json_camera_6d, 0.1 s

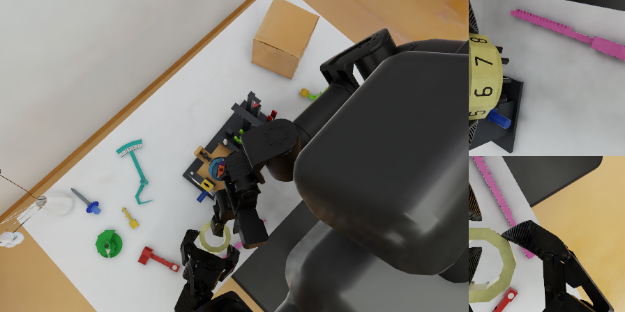R -16 194 842, -12 63 77, -95 15 -27, 28. L -50 209 856, 12 -28 95, -92 -40 -1, 80. Camera 1049, 0 -20 -98
{"right": {"position": [-0.016, 0.194, 0.842], "rotation": [0.287, 0.761, -0.581, -0.950, 0.150, -0.274], "gripper": 0.028}, "left": {"position": [-0.050, 0.209, 0.856], "rotation": [-0.383, 0.872, 0.304, -0.917, -0.400, -0.007], "gripper": 0.080}}

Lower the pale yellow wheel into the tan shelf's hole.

{"right": {"position": [-0.017, 0.197, 0.845], "rotation": [0.287, 0.762, -0.581, -0.950, 0.149, -0.273], "gripper": 0.029}, "left": {"position": [-0.050, 0.209, 0.856], "rotation": [-0.383, 0.872, 0.304, -0.917, -0.400, -0.006], "gripper": 0.061}}
